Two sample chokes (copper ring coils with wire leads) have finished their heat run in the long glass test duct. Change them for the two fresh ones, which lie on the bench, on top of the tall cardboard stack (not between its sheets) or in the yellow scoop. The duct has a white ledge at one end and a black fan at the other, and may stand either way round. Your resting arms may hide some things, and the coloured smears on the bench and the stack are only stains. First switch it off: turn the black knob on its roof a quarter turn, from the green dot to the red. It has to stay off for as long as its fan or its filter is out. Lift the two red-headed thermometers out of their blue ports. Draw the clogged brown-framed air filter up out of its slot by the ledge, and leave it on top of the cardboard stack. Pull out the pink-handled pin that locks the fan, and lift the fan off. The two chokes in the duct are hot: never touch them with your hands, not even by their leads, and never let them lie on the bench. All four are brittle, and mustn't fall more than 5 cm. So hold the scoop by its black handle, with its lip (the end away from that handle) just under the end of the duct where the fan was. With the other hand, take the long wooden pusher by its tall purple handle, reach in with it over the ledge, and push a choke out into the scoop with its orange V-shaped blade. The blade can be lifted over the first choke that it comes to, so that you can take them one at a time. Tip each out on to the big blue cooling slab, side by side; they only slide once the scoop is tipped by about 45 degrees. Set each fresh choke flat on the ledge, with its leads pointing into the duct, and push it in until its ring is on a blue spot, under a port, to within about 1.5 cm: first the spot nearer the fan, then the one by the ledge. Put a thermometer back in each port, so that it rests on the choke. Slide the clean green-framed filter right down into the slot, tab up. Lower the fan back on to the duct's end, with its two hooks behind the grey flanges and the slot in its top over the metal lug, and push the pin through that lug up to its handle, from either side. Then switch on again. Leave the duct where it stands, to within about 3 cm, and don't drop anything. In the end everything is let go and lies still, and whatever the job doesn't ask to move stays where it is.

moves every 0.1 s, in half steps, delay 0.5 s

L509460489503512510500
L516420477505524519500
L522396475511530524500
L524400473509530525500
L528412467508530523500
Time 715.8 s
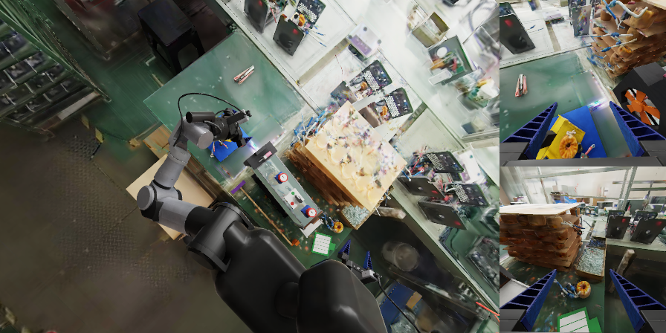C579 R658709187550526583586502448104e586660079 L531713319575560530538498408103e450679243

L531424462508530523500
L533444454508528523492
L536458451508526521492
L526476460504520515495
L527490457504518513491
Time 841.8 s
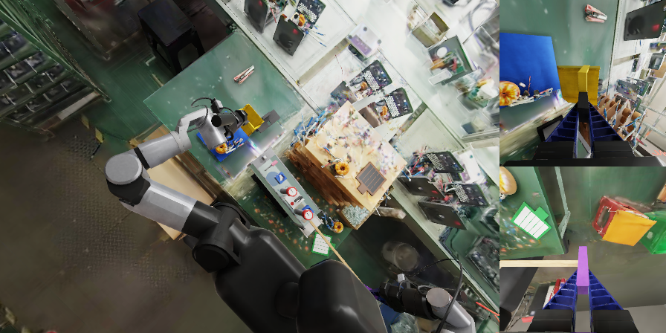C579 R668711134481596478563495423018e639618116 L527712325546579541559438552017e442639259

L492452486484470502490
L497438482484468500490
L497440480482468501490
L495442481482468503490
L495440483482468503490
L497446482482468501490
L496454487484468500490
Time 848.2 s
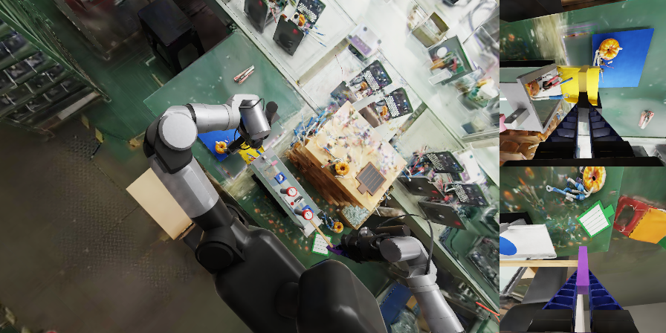C579 R626710184482596477563493422018e643614146 L532714302505600493437509577017e472614281

R470498542
R474498534
R481498528
R488498518
R490498515
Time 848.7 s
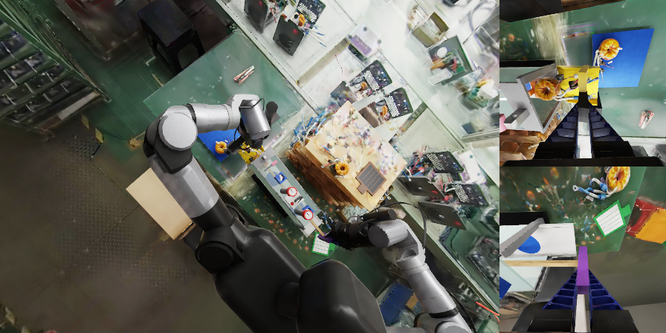C579 R616710196482596477563493423018e641614159 L532714302505600493437509577017e472614281

R488498518
R488498518
R488498518
R488500518
R488500518
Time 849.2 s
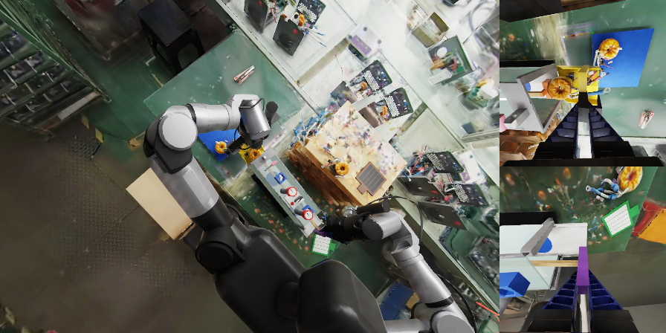C579 R612710202482596477563493423018e640614165 L532714302505600493437509577017e472614281

R491498513
R494498510
R496498507
R496498507
R496498507
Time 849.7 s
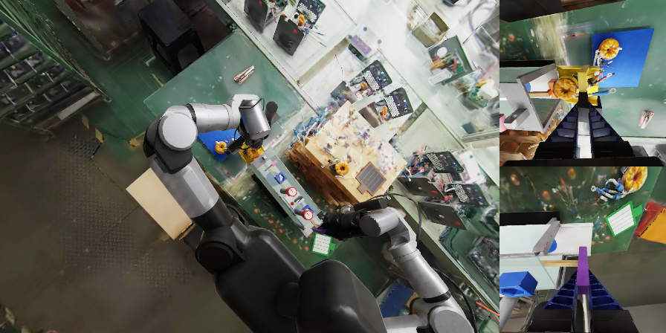C579 R610710205482596477563493423018e639615168 L532714302505600493437509578017e472614281

R496498507
R496498507
R496498507
R497500505
hold
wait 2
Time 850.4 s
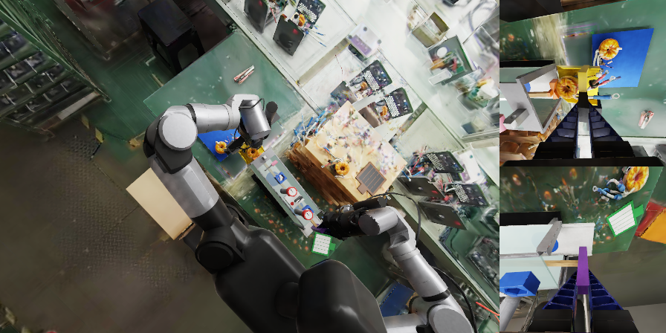C579 R609709206482596477563493423018e639615168 L532714302505600493437509578017e472614281

R519500478 L491502511498500499490
R537500454 L481504522495500495490
R549502437 L472508533495498495490
R529504455 L479506522
R529504455 L483504521498502499490
R541502445 L480502524495506497490
R550502432 L472504533497506497490
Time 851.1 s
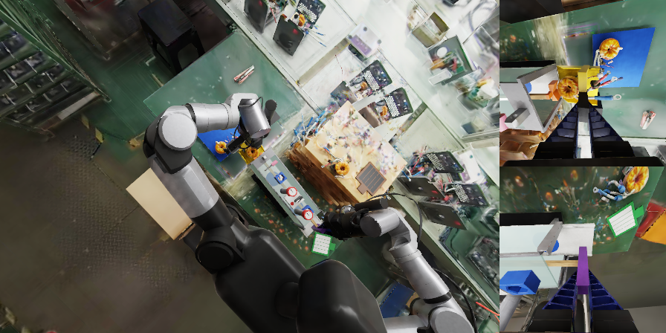C579 R611709204482596479563495423018e639614166 L531714302506599491438511578017e472614281

R529502455 L479502520
R529504455 L486498510501510502490
R539502446 L493492504502522501490
R548502433 L498488507504524499490
R527502455 L500490506502514499490
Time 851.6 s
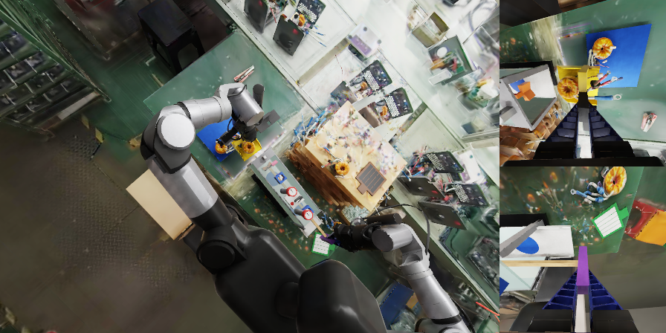C579 R621709193482596479563495423018e642614154 L527715308510599487441516579017e471615281

R527504455 L499490504502514499490
R538502444499500502490 L499488502504522501490
R547502431 L499486504504524501490
R529502455 L501490502502514499490
R527502457 L499492504502514499490
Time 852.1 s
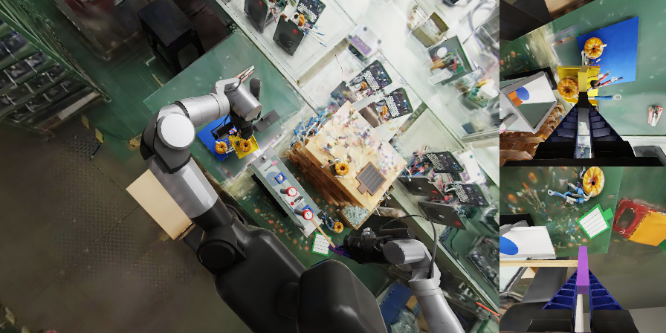C579 R630709182482596479563495423018e643614142 L524714310508599487453516587017e470615281

R539502446 L495488505504522499490
R546504433 L493486506504524501490
R527502455 L497492505504514499490
R527502455 L492494508504514499490
R538502444 L487492512504522499490
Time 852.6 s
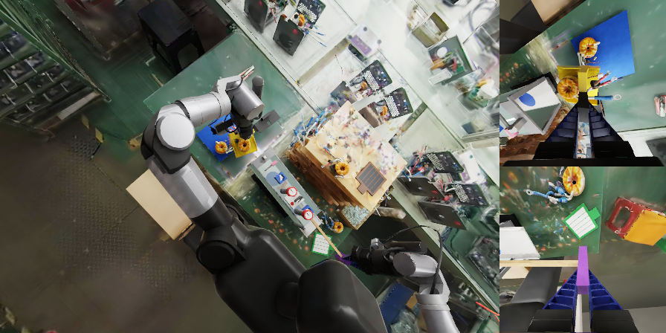C579 R639709171481596479563496422018e642614132 L524712310506599488468514594017e471615281

R545502431499502502490 L483490515504524501490
R527500455 L491492511504514501490
R526502453 L485494514502514499490
R536502444 L478492519504522499490
R545502431 L470494525504522501490
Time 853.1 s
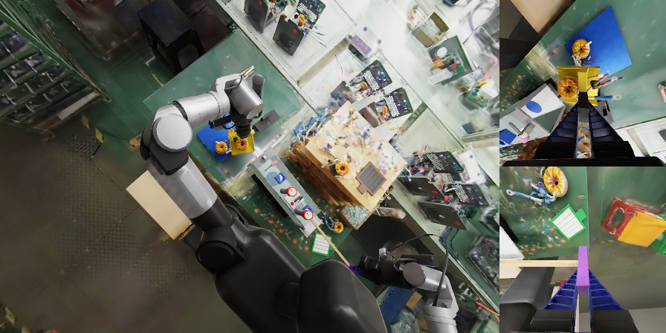C579 R648710160482596479563496423018e641615125 L523710311505599490485511598017e469615280

R527500455 L481496516502514501490
R524502454 L476496519502512501490
R534502443 L463498525502520501490
R543502430 L457498533504522501490
R526500453 L470500521502512501490
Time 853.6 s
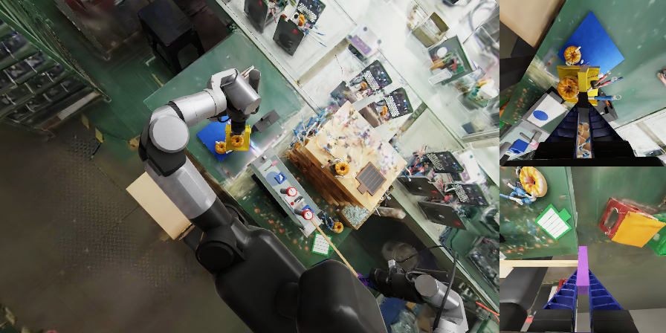C579 R658710148481596480564497423018e639616119 L519708315503600492504508600017e468615280

R522500452 L467500522502512501490
R529502440 L456500527502522501490
R535504426499502502490 L447500533502522501490
R520502451 L466500520502512501490
R489506453 L470502519502512501490
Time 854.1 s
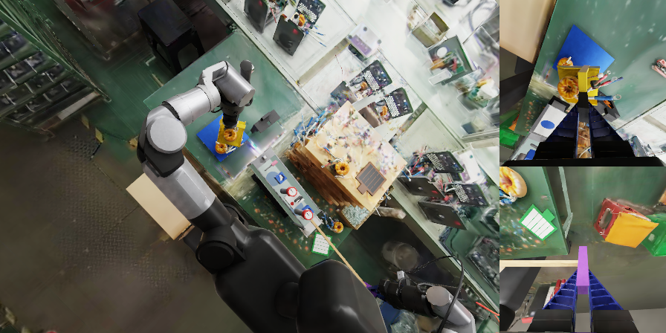C579 R667710137481596480563496423018e638617117 L513707320502600494521505598017e467616279

R465512443499500504490 L465504524502520499490
R455514429 L457506531504522501490
R469510455 L469506521503512503490
R464510460501500504490 L481514514502512501490
R452516453 L487524512502520501490
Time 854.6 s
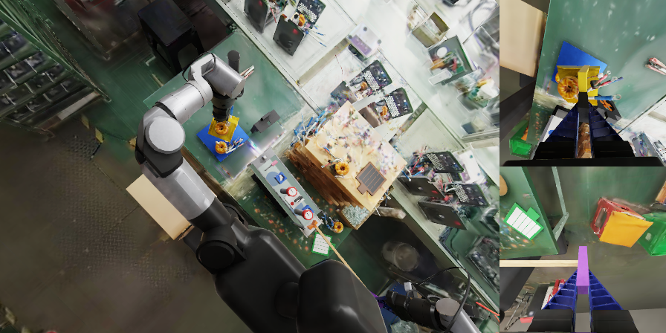C579 R674711125481596481563497423018e638618115 L505707326502600497537502593017e466616279

R442518439 L483528513503522503490
R459512464 L486518508502514501490
R455520488 L495528504502514501490
R440532502501500504490 L502542501502520501490
R425538500 L505550496502524501490
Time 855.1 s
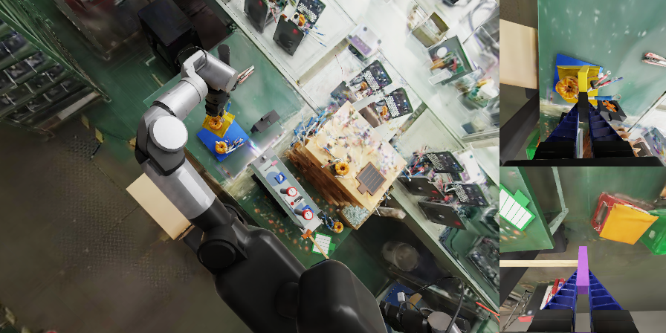C579 R666713114480596482563499422018e632617105 L499709332502600499552500585017e467617280

R436536516 L496544493508520498490
R443534535 L490536486512514492490
R450534543 L487532483511512489490
R463522525 L495520489506508492490
R463522525 L489512489510504491490
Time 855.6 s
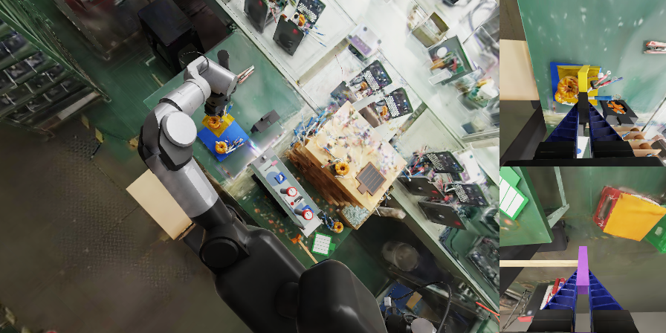C579 R654719110479596483563500422018e626617098 L500717333503600502567497574017e470617281

R458528535 L482508486515502486490
R450532545 L480508481516500481490
R465522524 L493502490511502489490
R463522525 L490504488509500489490
R457530533 L489502489514500484490
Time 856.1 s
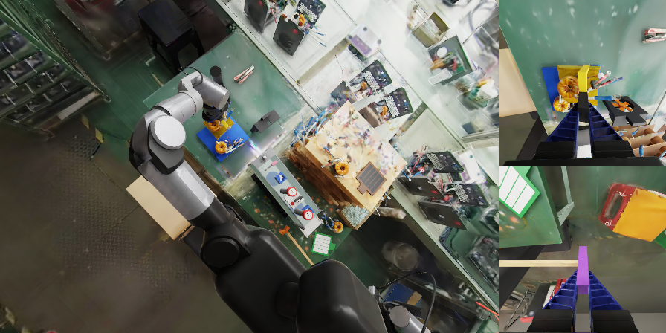C579 R644727118479596483562500422018e627617099 L498724331511599510574485566017e463619277

R450532543 L477506484516500483490
R465520522 L486504487511500489490
R465522524 L489506489509500489490
R460530534e530506556 L487504489513502488490
R452532543e533508568 L481506484513500486490
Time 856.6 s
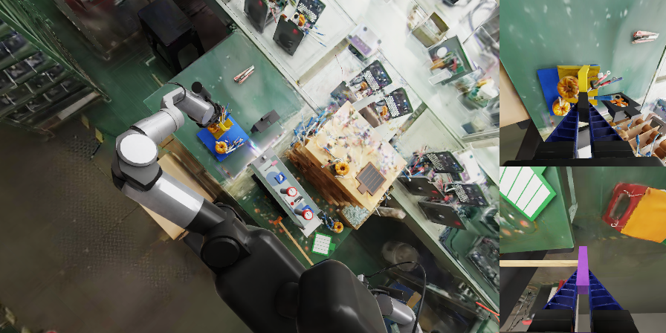C579 R635734129479596483562500422018e632618105 L495725328523595522571468563017e449624266

R470518521 L489504489507500490490
R472524518 L486504485509498487490
R469538523 L481502483516500483490
R472542518 L475506478516500481490
R484538509 L480504481517500481490
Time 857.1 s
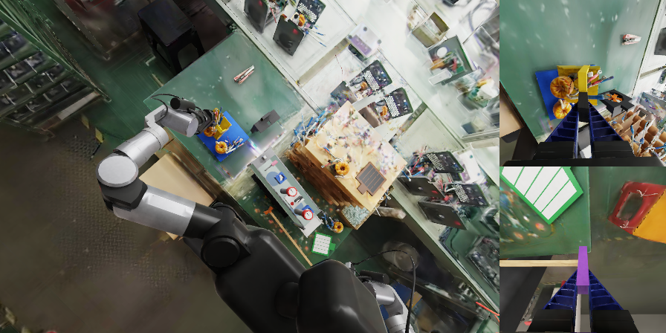C579 R626741140478596483562501422018e639621116 L491726325535588532566452558017e440630253

R492522500 L484504488509498489490
R496506495 L492504494
R500500494 L513500511
R500500494 L525498524
R498500494 L531498529
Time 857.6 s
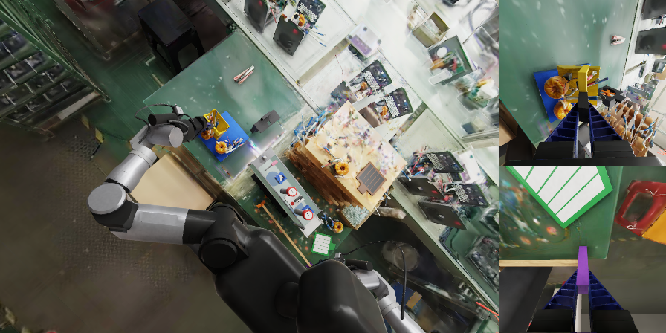C579 R619749147478596483563501422018e644625128 L487726321547577543558436550017e434641239

R498500494 L528502527
R498500494 L530500527
R498500494 L530498527
R498500494 L534492532
R498500494 L537488535499500502490
